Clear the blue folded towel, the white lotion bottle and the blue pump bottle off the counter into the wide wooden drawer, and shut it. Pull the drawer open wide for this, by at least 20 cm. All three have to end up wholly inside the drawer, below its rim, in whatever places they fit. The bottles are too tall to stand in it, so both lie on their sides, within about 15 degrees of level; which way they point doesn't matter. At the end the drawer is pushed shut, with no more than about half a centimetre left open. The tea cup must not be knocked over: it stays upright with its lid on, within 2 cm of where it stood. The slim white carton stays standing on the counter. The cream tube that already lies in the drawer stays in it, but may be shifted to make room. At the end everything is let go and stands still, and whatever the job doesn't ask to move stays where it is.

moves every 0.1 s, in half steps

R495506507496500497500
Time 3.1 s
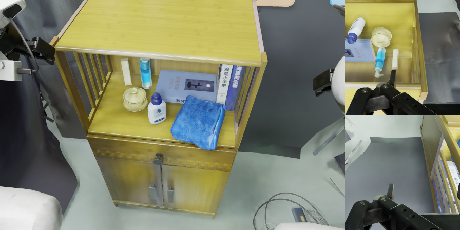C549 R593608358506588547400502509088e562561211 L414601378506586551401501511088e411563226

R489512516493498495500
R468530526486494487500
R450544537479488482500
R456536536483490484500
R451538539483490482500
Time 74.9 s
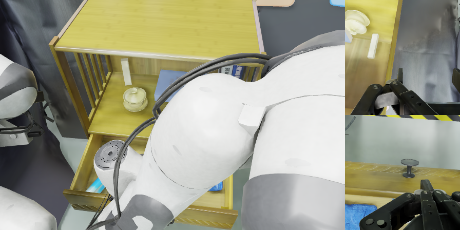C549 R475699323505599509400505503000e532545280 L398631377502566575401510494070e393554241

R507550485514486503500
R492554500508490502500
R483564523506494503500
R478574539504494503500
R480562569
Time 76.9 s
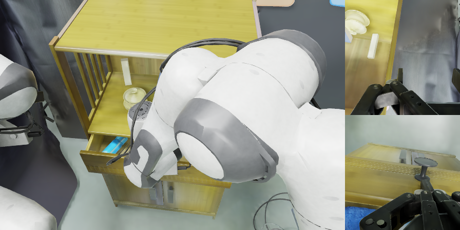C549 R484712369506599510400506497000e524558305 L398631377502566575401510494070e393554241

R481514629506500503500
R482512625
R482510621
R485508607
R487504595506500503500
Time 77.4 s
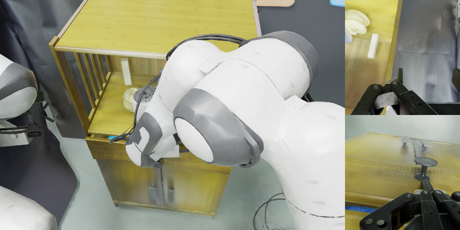C549 R486711384506599511400506498000e525562311 L398631377502566575401510494070e393554241

R486504573506500503500
R483508554
R481508547
R481508547
R486502540506500503540
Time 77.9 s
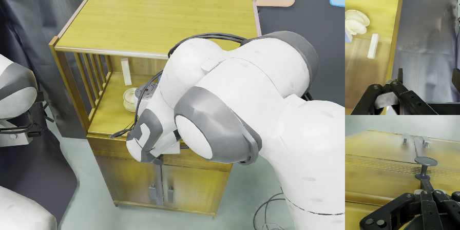C549 R486711386506599511400506499002e525562312 L398631377502566575401510494070e393554241

R491496535506502503540
R493482515506502503540
R494466497506504503540
R492444470506504503540
R489422441506504503540
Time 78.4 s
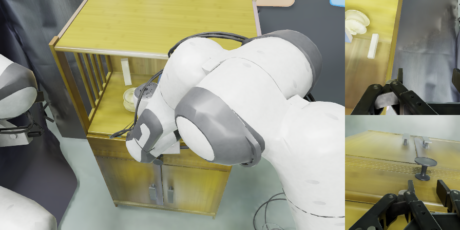C549 R486709385506599512400506499041e526560310 L398631377502566575401510494070e393554241

R482412417506502503540
R479410402504500503540
R481428419502500502534
R486448444502500502526
R492466468502500500517
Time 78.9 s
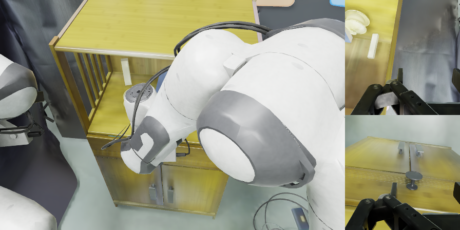C549 R483697371504599512400505498083e531551300 L398631377502566575401510494070e393554241

R493476482502502500509
R490482488
R489484492
R491486496
R492486498
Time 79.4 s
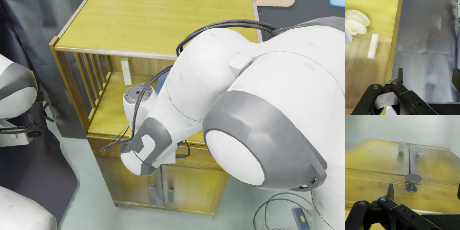C549 R482696369504599512400505498088e532550298 L398631377502566575401510494070e393554241

R494486499
R492486498
R492488498
R494492499
R498496500
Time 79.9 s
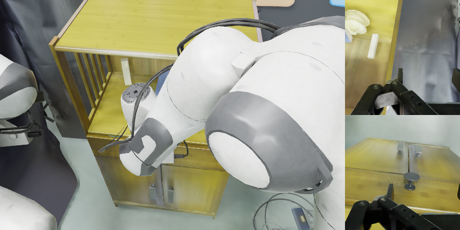C549 R481694369504599513400505499088e532549297 L398631377502566575401510494070e393554241

hold
hold
hold
hold
hold
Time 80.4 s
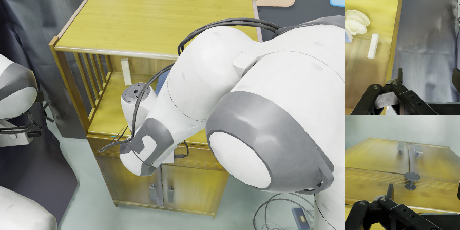C549 R482694369504599513400505499088e533549297 L398631377502566575401510494070e393554241

hold
hold
hold
hold
hold
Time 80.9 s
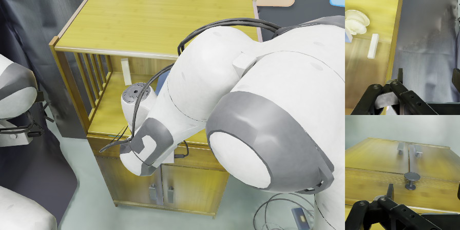C549 R482694369505599513400505499088e533549297 L398631377502566575401510494070e393554241

hold
hold
hold
hold
hold
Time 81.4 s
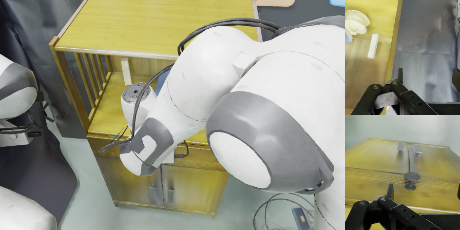C549 R482694369504599513400505499088e533549297 L398631377502566575401510494070e393554241

done
